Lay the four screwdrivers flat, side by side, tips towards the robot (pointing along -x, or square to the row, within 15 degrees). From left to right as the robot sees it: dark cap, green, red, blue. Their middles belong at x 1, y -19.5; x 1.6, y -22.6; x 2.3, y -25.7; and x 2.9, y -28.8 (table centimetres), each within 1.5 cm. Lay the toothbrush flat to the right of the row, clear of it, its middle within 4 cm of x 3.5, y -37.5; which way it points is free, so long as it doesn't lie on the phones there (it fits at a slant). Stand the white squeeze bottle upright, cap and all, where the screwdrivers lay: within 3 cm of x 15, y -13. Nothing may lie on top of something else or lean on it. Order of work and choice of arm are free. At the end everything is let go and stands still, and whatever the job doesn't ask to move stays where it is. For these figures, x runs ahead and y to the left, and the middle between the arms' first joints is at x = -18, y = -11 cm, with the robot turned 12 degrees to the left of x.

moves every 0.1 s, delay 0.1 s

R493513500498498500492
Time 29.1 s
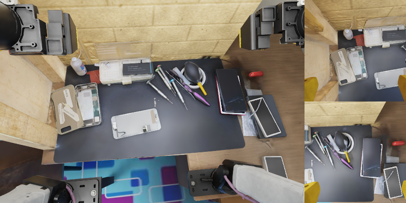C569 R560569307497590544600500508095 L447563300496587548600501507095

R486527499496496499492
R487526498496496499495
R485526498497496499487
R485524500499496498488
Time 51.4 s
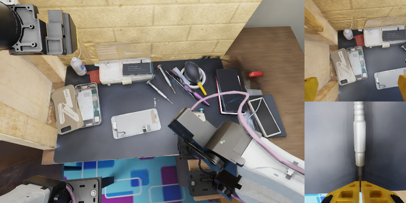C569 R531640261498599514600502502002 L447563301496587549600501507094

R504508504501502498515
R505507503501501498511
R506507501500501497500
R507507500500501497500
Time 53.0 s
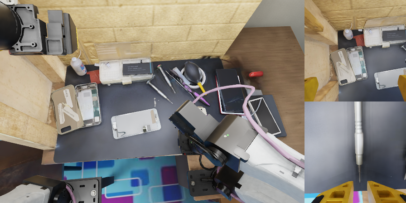C569 R530631268497598518600503501016 L447563301496587549600501507094

R490486540500485498508
R487496538500482499500
R486496529501485502500
R481492536504486505500
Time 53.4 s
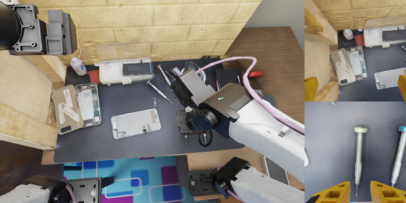C569 R530630279502599515599496512023 L447563301496587549600501507094

R479492540504486506500
R478494546503485505500
R480494537503488506500
R479493537503487506500
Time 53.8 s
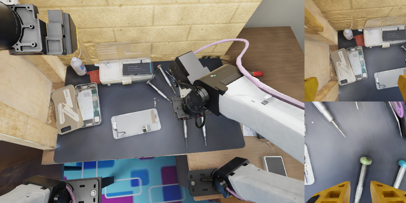C569 R527630291500599517597497522023 L447563301496587549600501507094

R479493538503487506500
R478494545503486505500
R480494536503489505500
R480495534503488505500
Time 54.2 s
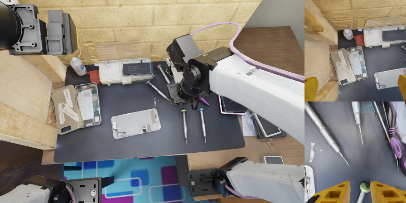C569 R524630302497598519595497532023 L447563301496587549600501507094

R481497532502488505500
R482498534502489505500
R483498531502490506500
R484497525502491506500
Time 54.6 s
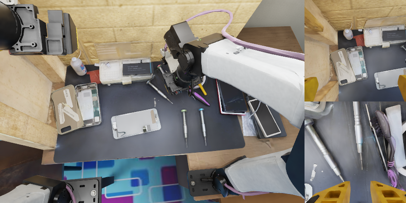C569 R522630311495598520592497540023 L447563301496587549600501507094

R485500519501493505500
R486503514501494505500
R487505511501496505500
R488504509501497505500
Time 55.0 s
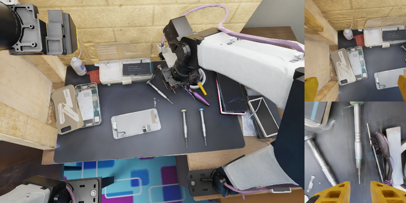C569 R521632315493598520589497545023 L447563301496587549600501507094

R488505509501497505500
R489506509500497505500
R489507508499498505500
R490504506499498505500
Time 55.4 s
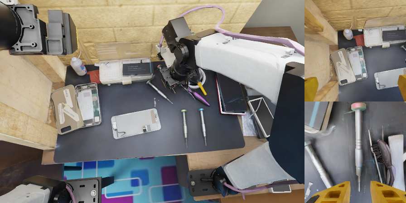C569 R520634317493598521589497546023 L447563301496587549600501507094

R490500505500498505500
R489498505501498505500
R490497505500499505500
R490498504500499505500
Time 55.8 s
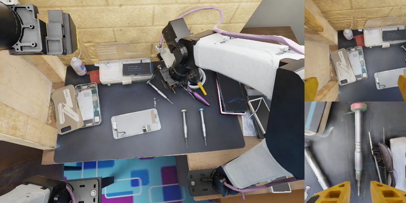C569 R520635317492598521588497547023 L447563301496587549600501507094

R491498503500499504500
R492498503500499504500
R494498503
R495498502
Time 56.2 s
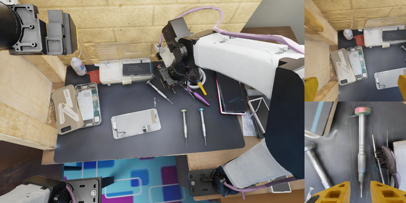C569 R518635318489597520588500547023 L447563301496587549600501507094

R498499501
hold
hold
hold
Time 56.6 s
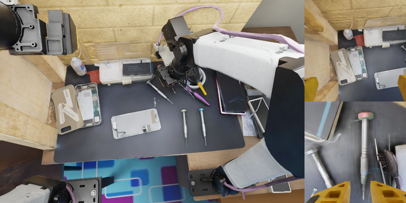C569 R518634318488597521588501547023 L447563301496587549600501507094

R502508500
R503513500
R504516500
R505517498
R505517496
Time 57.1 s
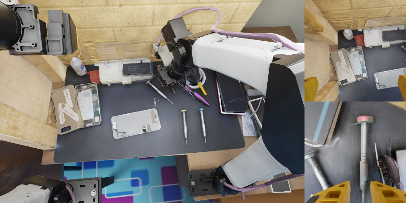C569 R518637319488597521588501547023 L447563301496587549600501507094

R504516496
R503513495
R503512495
R504512495
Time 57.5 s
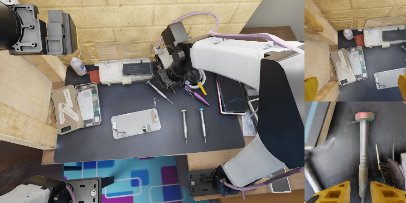C569 R518640320488597522588501548023 L447563301496587549600501507094

R504512495
R504509495
R503506496
R503504496
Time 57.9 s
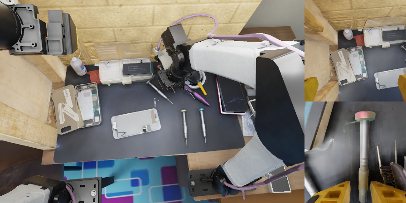C569 R518641320488597522588501548023 L447563301496587549600501507094

R503504496
R503504496
R503504496
R503504496
R503504496
R503503496
R502503496
R502502497
R502502498
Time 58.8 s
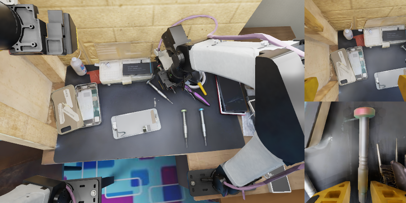C569 R518642319488597521588501547023 L447563301496587549600501507094

R501502497
R501502497
R501502497
R501502498
R501502498
R501502498
R501502497
R501502498
R502502498499500499495
R501502498499500499495
R501502497499500499494
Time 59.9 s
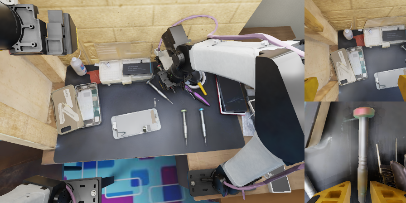C569 R519642320488597521588500547019 L447563301496587549600501507094

R500502497499500500494
R500502497499500500494
R500502497499500500494
R500502496498500500495
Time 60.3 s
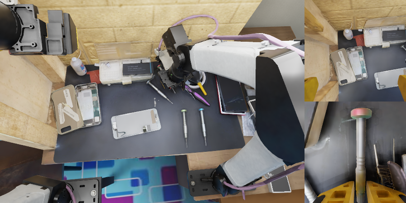C569 R519642320488597522588500547012 L447563301496587549600501507094

R500502496498500500495
R500502496498500500495
R500501497498500500495
R500501497499500500495
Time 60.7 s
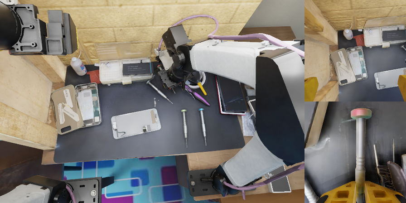C569 R519642320488597522588500547009 L447563301496587549600501507094

R500494498499500500507
R500488497
R502474494
R504460491
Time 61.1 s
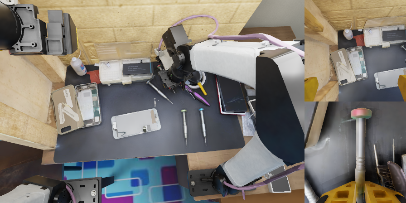C569 R519642319488597521588500547009 L447563301496587549600501507094

R503461494
R499464504504500501500
R496472512507500502500
R496477513507500502500
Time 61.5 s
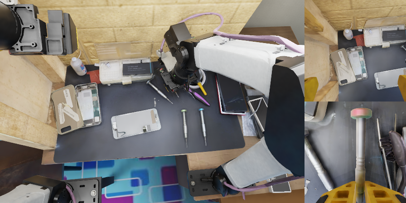C569 R521638314490599514588502547009 L447563301496587549600501507094

R495478515508501502500
R495477516508500503500
R495479516508500503500
R497485512507501502500
